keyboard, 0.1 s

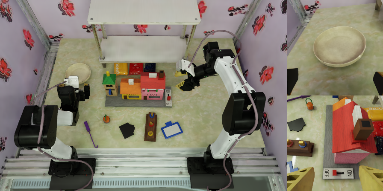R 156 750 500, -77 64 4, 0 -6 100, 52. L -345 862 541, -20 38 90, 98 16 14, 93. Camera 952, 0 87 49, 100 0 0

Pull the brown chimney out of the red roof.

R> a11 r8 w8 l2 x1
